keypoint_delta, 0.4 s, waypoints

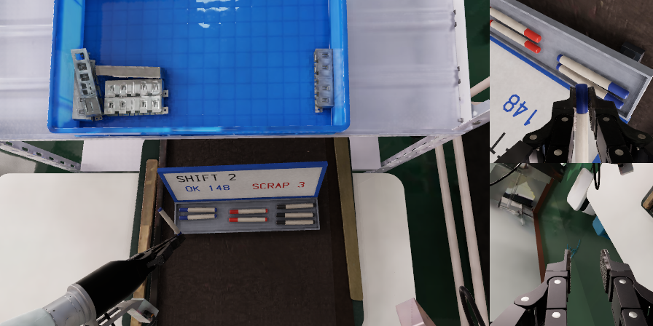R 74 487 -202, -95 29 -13, 20 87 45, 23. L -190 733 -15, 52 74 43, -79 61 -10, 10. Camera 871, -4 97 22, 100 5 0

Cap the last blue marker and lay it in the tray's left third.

R500501499499496498501504502 L507498526478516483468537470
